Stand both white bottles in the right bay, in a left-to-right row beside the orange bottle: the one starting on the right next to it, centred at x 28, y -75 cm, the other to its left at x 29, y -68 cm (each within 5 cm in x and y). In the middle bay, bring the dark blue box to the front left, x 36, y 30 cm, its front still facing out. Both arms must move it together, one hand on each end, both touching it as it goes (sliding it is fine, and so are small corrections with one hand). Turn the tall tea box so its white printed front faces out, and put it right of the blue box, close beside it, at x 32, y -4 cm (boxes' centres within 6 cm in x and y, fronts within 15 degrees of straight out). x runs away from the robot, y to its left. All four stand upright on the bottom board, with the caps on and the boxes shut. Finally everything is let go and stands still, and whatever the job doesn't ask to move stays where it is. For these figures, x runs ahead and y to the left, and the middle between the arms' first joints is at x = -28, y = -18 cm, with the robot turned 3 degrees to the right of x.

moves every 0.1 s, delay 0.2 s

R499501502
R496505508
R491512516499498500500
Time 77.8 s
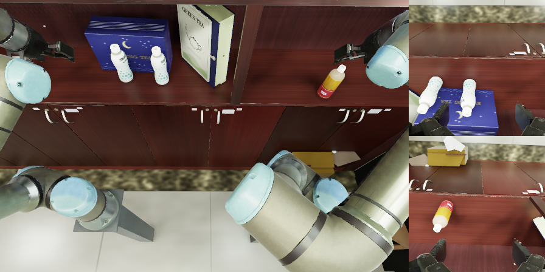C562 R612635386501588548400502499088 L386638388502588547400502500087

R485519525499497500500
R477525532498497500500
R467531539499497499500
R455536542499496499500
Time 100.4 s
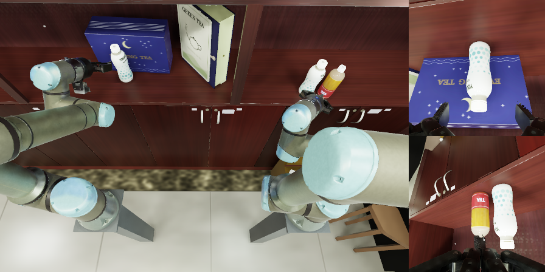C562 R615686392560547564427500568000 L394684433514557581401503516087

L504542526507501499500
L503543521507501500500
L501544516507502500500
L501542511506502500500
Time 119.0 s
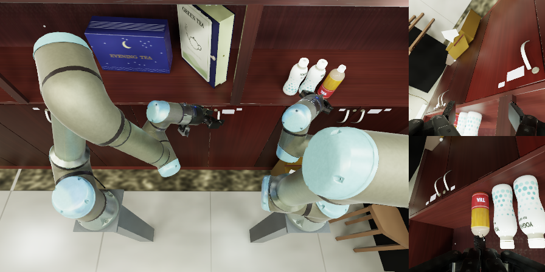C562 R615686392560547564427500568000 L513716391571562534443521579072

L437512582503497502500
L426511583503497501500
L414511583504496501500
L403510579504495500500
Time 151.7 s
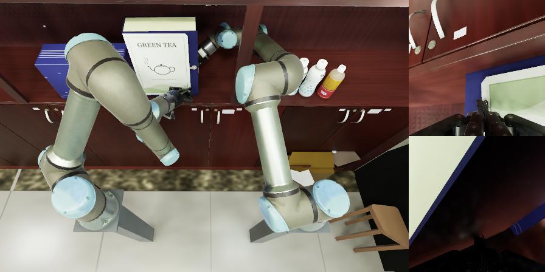C562 R466726457425546452434441547000 L484722430545547576414500551000

R500491505 L501491495
R502488509 L500487493
R504488510 L500487492
R504491509 L500490494
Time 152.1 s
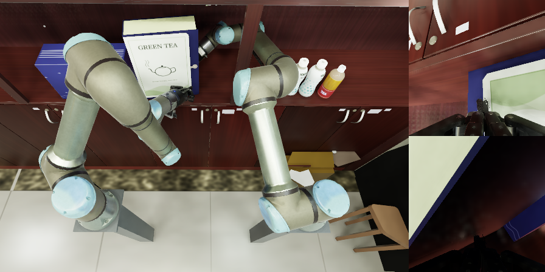C562 R465724458426544450434440545000 L485720429544547576413500550000

R503495505 L501495496
R502499502
hold
hold
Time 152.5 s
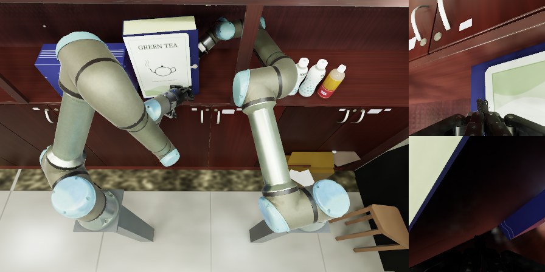C562 R466722460426544450434440545000 L485717428544547576413500550000

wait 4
R502499501
R509495503500502500500
R520489507500504500500
R531481510501506500500
R541472513502507501500
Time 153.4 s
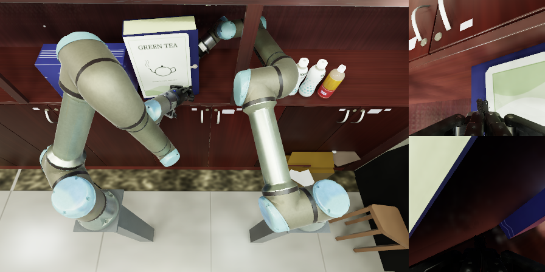C562 R469721461425544451435441547000 L485717428544547576413500550000

R550468512502509501500
R559465511501510501500
R566463507501512500500
R571461501501513500500
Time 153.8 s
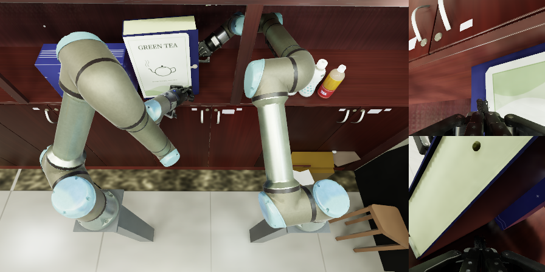C562 R483713466421544458439439551000 L485717428544547576413500550000

R575460494502514500500
R576461487502514500500
R577463480502515500500
R575466472502516500500
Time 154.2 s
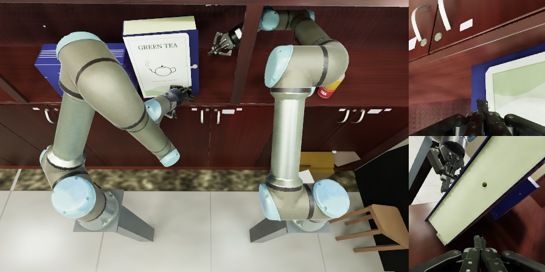C562 R509700466415545472448439560000 L485717428544547576413500550000

R571470464502516500500
R565475458502516500500
R559479452502516500500
R552484449502516500500
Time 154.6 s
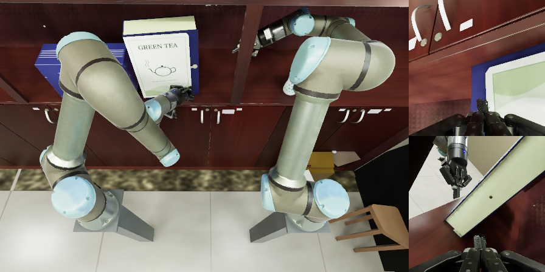C562 R536689457411545490461437567000 L485717428544547576413500550000

R543489447502515499500
R536494447502514499500
R529498449502513499500
R523503451502512500500
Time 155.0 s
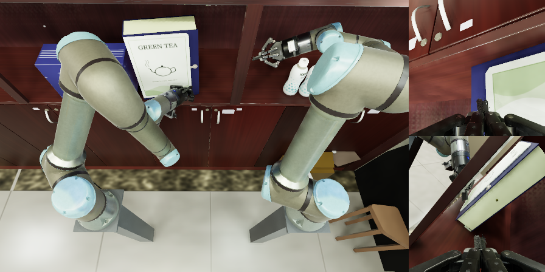C562 R555684439411545508474436572000 L485717428544547576413500550000

R516505456501512500500
R511507460501510500500
R507507467501509500500
R505507473501507500500
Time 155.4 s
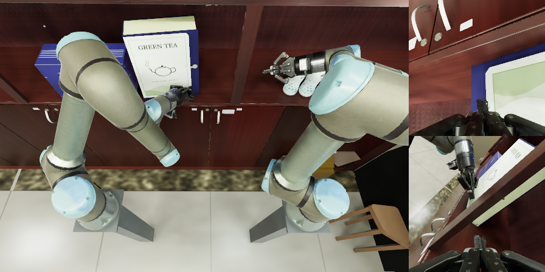C562 R564686420414546524486435575000 L485717428544547576413500550000

R503506481501505500500
R501503488501503500500
R500501495
hold
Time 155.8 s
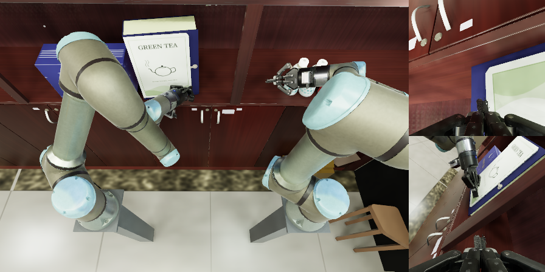C562 R566688413416545530491434575000 L485717428544547576413500550000

hold
hold
hold
R500497495500500500540 L499499494
R500495489500500500540 L498497488
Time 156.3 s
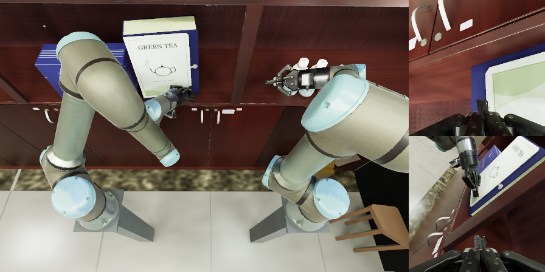C562 R566688412416545531491434574000 L485717428544547576413500550000

R500494485500500500540 L497496484
R500496487500500499540 L498495488
R500495489500500499540 L497496488500500499540
R500494489500500500540 L497495487500500499540
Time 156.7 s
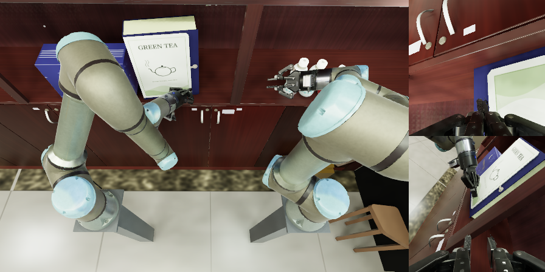C562 R566686408416545531492434574036 L484716423544548576413500550000

R500493488500500500540 L497495485500500500540
R500494489500500500529 L498495486501500500540
R500495490500500500517 L498496488501500500540
R500495491500500500505 L498496489500500499540
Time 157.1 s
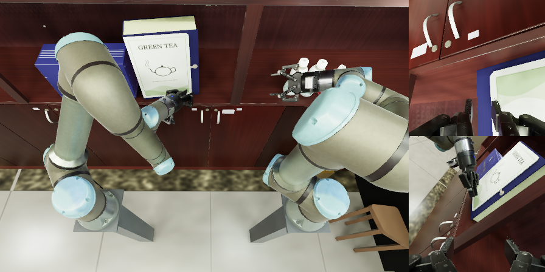C562 R566684405416545531492434574077 L483715419544547576413500550035

R500496491 L498497490500500500532
R500496492 L498496491500500500519
R500498495 L499497494500500500505
R500494495 L499492494
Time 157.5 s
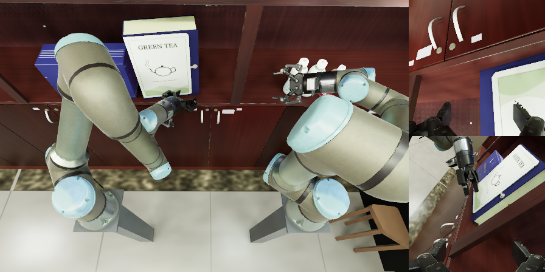C562 R566682402416545531492434574088 L483715414544547576414500550087

R499490493 L499489493
R500485491 L498485491
R500485492 L499485491
R501488494 L499488492
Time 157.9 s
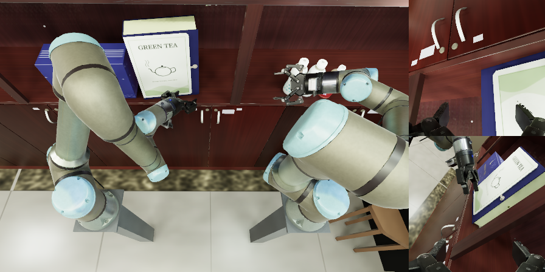C562 R566679399416545531492434574088 L482711412544547576414500550087

R500494497 L500493496
R500498499 L499498499
hold
hold
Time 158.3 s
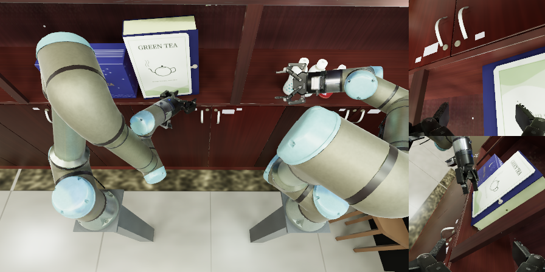C562 R566676398416545531492434574088 L482709410544547576414500550087

hold
hold
hold
hold
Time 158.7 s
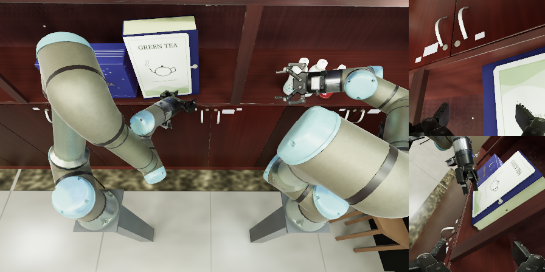C562 R566676398416545531492434574088 L482709410544547576413500550087

hold
hold
hold
hold
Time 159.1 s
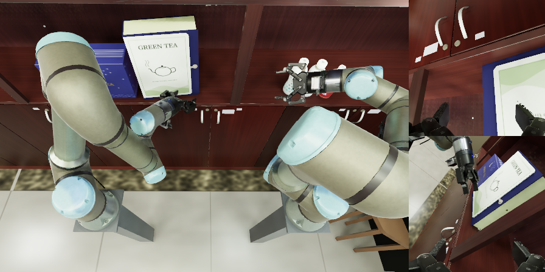C562 R566676398416545531491434574088 L482708410544547576413500550087

hold
hold
hold
hold
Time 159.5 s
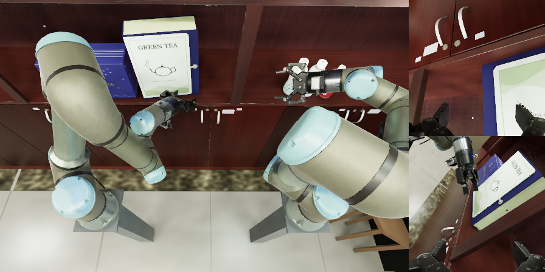C562 R566676398416545531491434574088 L482708410544547576413500550087

done
